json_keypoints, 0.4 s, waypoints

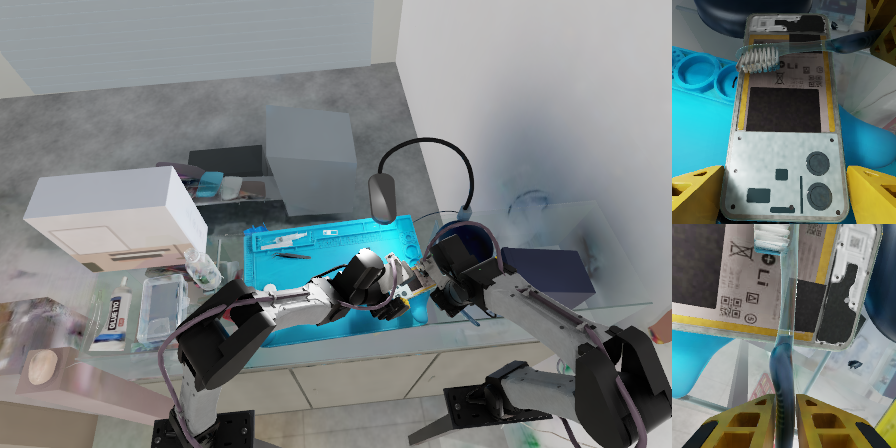R 228 -255 53, 28 -8 -96, 48 -85 21, 10. L 263 -135 44, 25 -72 -65, -94 -33 1, 69. Camera -88 20 909, 53 -3 -84, -10 -99 -2
{"right": {"points": [194.2, -245.2, 167.5, 220.9, -242.0, 49.6, 235.2, -267.5, 56.0]}, "left": {"points": [232.8, -48.2, 121.5, 220.7, -149.8, 44.5, 304.8, -120.0, 43.7]}}

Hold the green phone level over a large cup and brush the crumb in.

{"right": {"points": [202.5, -242.5, 178.4, 234.6, -238.1, 62.2, 246.5, -259.2, 67.3]}, "left": {"points": [233.0, -47.8, 117.5, 227.1, -146.5, 39.6, 299.0, -120.7, 38.9]}}
